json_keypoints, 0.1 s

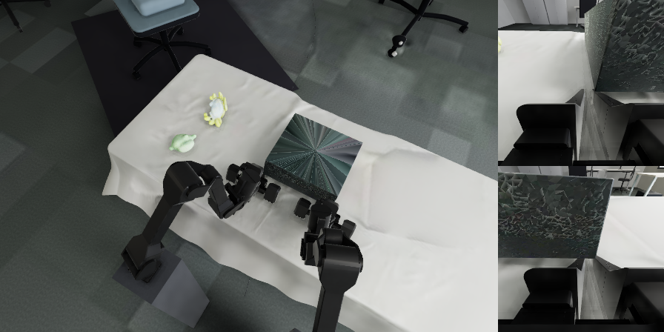R 452 -131 13, 88 -1 -47, 0 -100 1, 11. L 451 123 15, 88 0 -47, 0 -100 0, 12. Camera -52 -110 996, 45 25 -86, 49 -87 0
{"right": {"points": [346.1, -130.0, 69.5, 451.8, -115.3, 12.5, 451.7, -146.1, 12.8]}, "left": {"points": [345.5, 123.5, 71.3, 451.3, 107.0, 14.9, 451.4, 138.9, 14.8]}}

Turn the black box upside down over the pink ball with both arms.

{"right": {"points": [337.3, -129.5, 79.1, 437.2, -113.5, 12.5, 437.4, -145.6, 12.8]}, "left": {"points": [336.4, 123.2, 80.0, 436.5, 107.0, 13.9, 436.6, 138.6, 13.9]}}
